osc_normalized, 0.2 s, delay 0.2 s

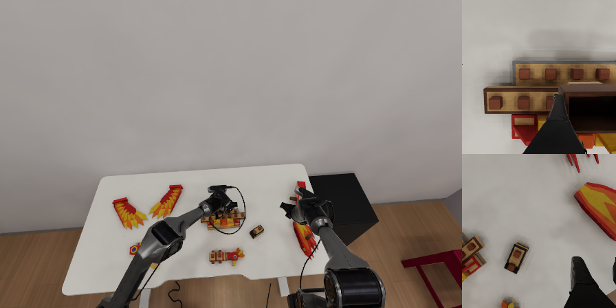R 279 -327 234, 27 -6 -96, -58 -81 -11, 27. L 401 -36 98, 26 0 -96, 2 -100 0, 51. Camera -61 -56 1073, 63 -4 -77, -8 -100 -1

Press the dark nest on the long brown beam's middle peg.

[-0.006, 0.000, -0.008, 0.000, 0.005, 0.006, 0.45, -0.008, 0.000, -0.035, 0.000, 0.000, 0.000, 0.80]
